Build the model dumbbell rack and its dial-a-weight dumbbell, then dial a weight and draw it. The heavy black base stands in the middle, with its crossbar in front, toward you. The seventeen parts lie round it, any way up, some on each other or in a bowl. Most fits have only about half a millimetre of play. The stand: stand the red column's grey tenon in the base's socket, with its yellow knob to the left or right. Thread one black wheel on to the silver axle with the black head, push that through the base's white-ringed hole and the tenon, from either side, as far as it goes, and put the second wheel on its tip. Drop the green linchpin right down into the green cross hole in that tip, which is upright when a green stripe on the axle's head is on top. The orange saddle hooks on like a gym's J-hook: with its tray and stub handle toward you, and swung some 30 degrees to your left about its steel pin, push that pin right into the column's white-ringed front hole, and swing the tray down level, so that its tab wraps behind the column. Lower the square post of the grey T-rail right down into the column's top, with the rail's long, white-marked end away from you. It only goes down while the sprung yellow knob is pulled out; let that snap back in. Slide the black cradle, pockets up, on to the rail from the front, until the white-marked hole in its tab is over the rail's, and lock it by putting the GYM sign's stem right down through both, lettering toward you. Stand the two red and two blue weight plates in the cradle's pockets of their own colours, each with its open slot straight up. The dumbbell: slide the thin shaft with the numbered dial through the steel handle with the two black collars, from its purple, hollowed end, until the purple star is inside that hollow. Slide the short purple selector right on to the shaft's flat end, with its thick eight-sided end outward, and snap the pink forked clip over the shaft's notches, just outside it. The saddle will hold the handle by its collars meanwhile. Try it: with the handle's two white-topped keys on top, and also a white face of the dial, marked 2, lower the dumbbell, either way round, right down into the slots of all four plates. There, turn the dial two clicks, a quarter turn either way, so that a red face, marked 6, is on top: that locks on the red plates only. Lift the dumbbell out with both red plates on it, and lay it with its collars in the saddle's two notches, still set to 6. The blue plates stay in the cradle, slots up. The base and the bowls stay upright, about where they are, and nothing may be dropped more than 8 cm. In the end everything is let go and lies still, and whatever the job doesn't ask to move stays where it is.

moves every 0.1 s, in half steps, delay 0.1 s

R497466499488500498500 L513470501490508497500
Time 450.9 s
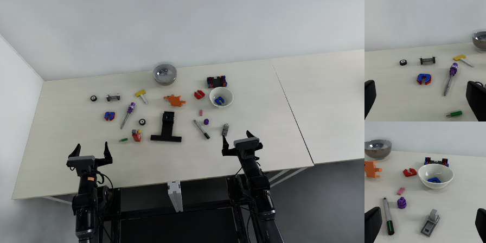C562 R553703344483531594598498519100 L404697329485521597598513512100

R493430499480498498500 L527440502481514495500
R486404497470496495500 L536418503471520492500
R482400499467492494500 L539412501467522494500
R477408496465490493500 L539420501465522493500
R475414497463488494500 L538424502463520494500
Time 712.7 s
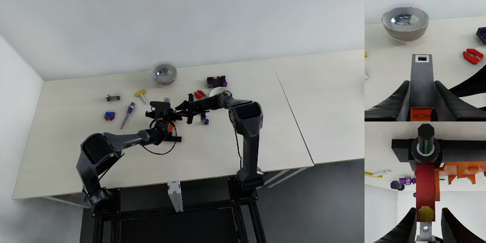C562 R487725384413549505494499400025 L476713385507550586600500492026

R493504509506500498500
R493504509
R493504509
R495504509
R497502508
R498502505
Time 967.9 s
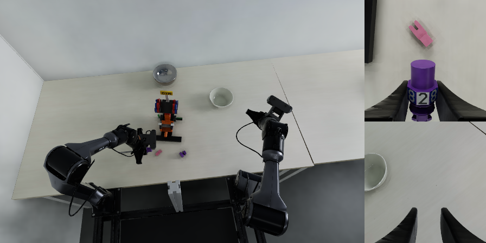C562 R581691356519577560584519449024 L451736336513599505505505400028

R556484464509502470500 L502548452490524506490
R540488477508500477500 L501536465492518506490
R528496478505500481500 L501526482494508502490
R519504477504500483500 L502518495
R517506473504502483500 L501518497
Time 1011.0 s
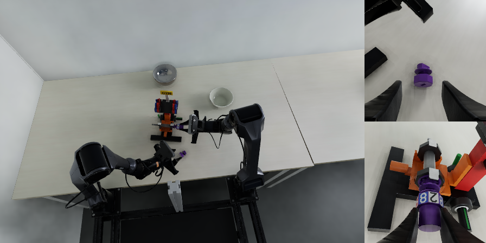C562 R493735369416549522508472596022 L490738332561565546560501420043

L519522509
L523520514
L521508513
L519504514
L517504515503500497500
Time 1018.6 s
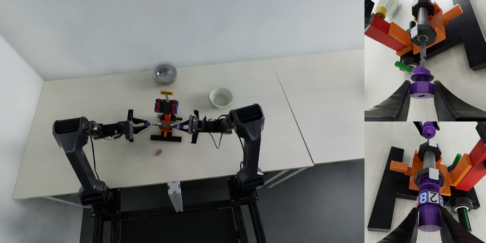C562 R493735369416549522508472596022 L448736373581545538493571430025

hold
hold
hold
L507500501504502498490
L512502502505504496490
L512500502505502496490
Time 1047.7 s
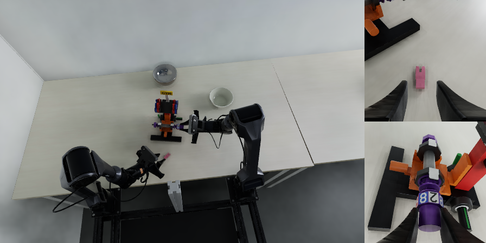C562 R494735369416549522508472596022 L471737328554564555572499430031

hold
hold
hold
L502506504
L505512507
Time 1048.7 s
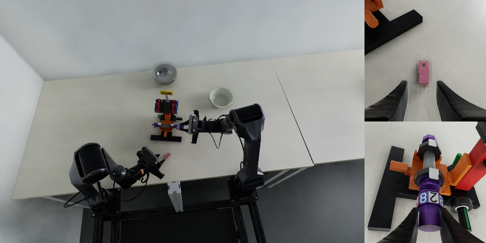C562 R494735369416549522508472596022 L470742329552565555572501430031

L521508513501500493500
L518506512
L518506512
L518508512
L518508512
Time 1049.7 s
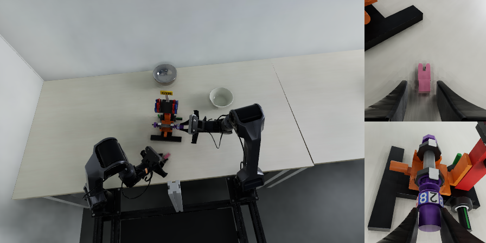C562 R494735369416549522508472596022 L473747332553564555572501430031

L510496504
L510496504
L509496505
L509496505
L505498502
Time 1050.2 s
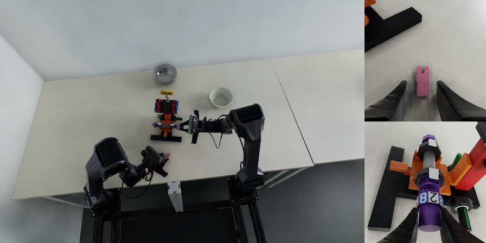C562 R494735369416549522508472596022 L474746332554564555572500430031

hold
hold
hold
L500500500500500500468
L500500500500500500468
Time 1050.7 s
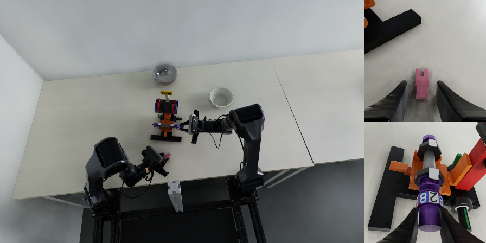C562 R494735369416549522508472596022 L474746332554563555572500430017

L500500500500500500483
L500502500498500501489
L500502500498500501489
L499502498498500501489
hold
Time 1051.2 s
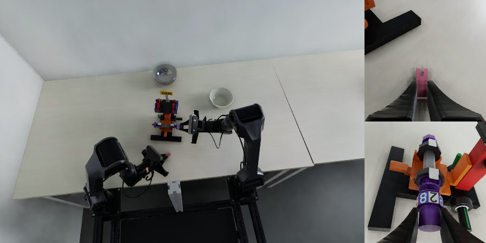C562 R494735369416549522508472596022 L475746333554563555572499430011

hold
hold
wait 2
L497486499
L497470499
L499458498
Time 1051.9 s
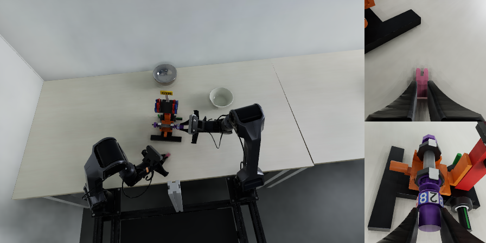C562 R494735369416549522508472596022 L475745332554564555572498430011

L498454501
L492454516496488495490
L485454532490474487490
L483458542483464479490
L481460543479460476490
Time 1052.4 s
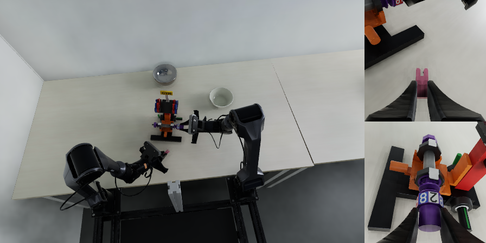C562 R494735369416549522508472596022 L474737334553564555576493435011

L479464539477460475490
L480468536476462478490
L481472534476462478490
L481474532474462478490
L482476529473462476490
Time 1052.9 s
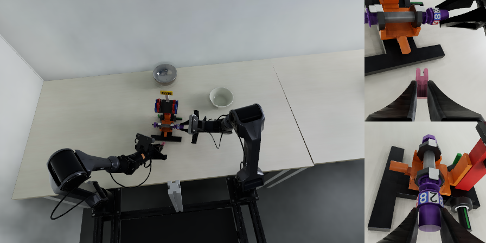C562 R494735369416549522508472596022 L470731341547567558588472461011

L484476528471464477490
L485478526471464477490
L486480523471464477490
L488482522469466478490
L488484522469466478490
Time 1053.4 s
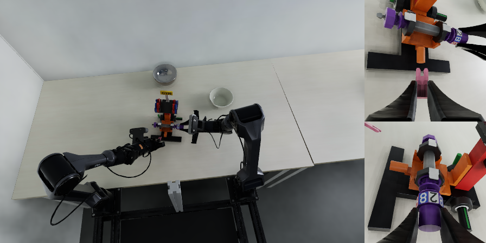C562 R494735369416549522508472596022 L466727346542572555589455491011

L489484522469466478490
L491486521470468480490
L493486520468470481490
L495486519467470479490
L496490517466470480490
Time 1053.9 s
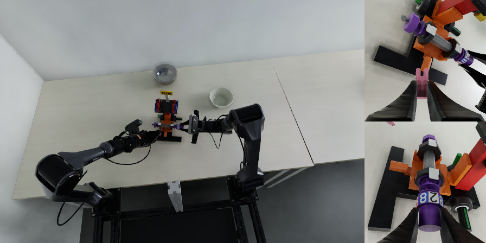C562 R494735369416549522508472596022 L464724351540578548580445523011

L496494517466470480490
L496496517464470480490
L497496519464470480490
L499496518461470479490
L499496520461470479490
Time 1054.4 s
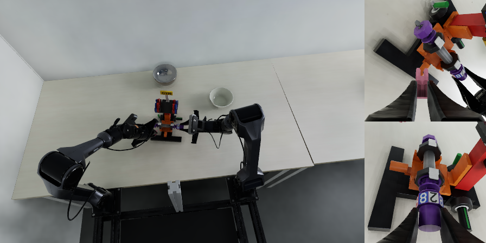C562 R494735369416549522508472596022 L462722355542583536563445555011

L499496520461472479490
L499496520462472481490
L500496522462472481490
L501496523459472480490
L499496524459474480490
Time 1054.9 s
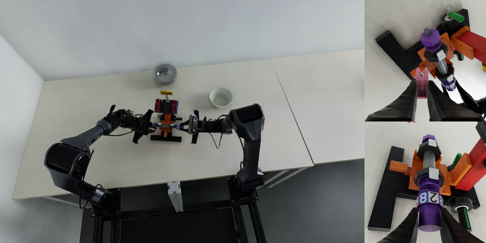C562 R494735369416549522508472596022 L461721360546586524545454577011

L498496522457476479490
L498496522457476479490
L497496525459476478490
L494498528459476480490
L491500532459478480490
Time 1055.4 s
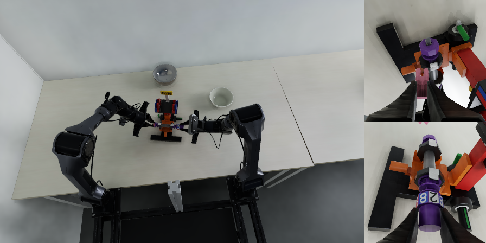C562 R494735369416549522508472596022 L459721366553584509525474593011

L496500521470484484490
L496500517475488486500
L496502517478490488500
L498502516478490488500
L500500500500500500500
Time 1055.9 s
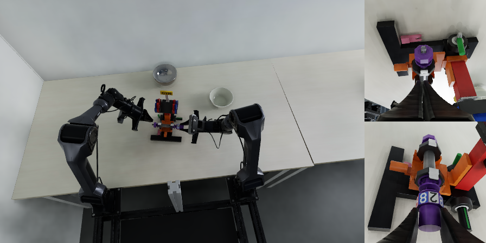C562 R494735369416549522508472596022 L457721371560580500513491599000

L500500500500500500500
hold
hold
hold
L495524487513510495500
L487550473527520491500
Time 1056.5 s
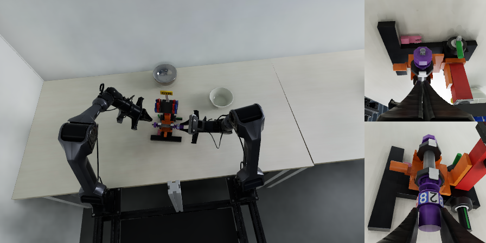C562 R494735369416549522508472596022 L456722371560580499512493599000

L489570468538526487500
L491572478542526487500
L501566491542526487500
L505562496539522489500
L507554497530518490500
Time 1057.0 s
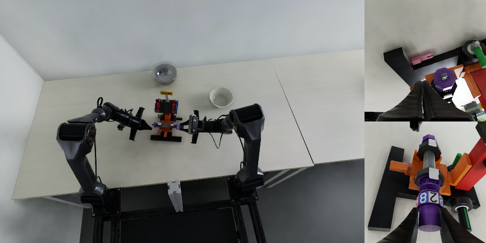C562 R494735369416549522508472596022 L455734365568573505528469591000

L514538498519510494500
L519526499509502496500
L521518498
L517514495
L517514495
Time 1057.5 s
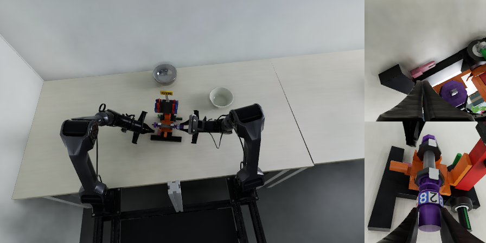C562 R494735369416549522508472596022 L458740365571570509531458585000

L517514495
L519516494
L519516494
L515514494
L510512494
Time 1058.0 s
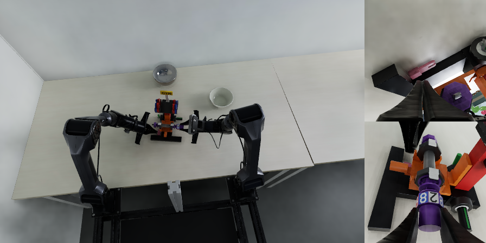C562 R494735369416549522508472596022 L461741365571570509531457585000

L506510493
L504510494
L501510493
L501508493
L502506495
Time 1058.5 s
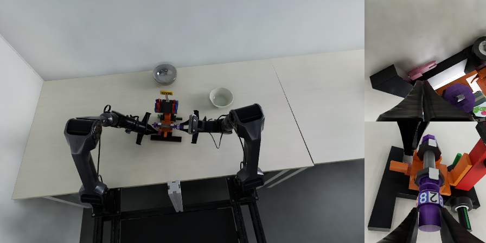C562 R494735369416549522508472596022 L462742365571570509531458585000

L501504497
hold
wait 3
L504502500
L511504500
L515504500
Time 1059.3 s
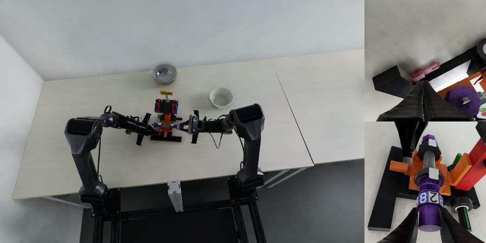C562 R494735369416549522508472596022 L462743364571570509531458585000

L518504501
L512502502
L512502504
L514500503
L510502504
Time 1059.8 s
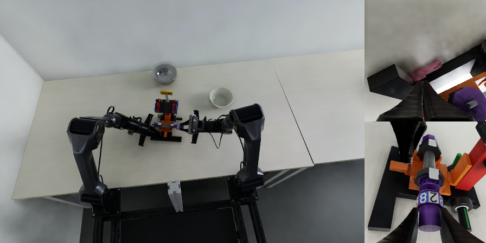C562 R494735369416549522508472596022 L465744363571570508531459586000

L504504505
L500504506
L499504507
L499502507
L498502505
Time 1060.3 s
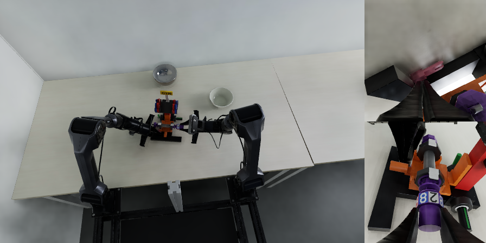C562 R494735369416549522508472596022 L466745363571570508531459586000

L498502505
L498502505
L498502505
L498502505
L498502505
L498500505
L499502503
L499502503
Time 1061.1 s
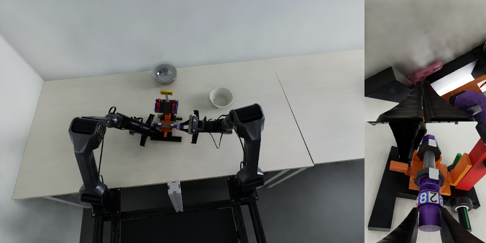C562 R494735369416549522508472596022 L466745364571570509531458585000

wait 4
L494502500
L488502503
L484502502
L478502505
L473502502
L468502502
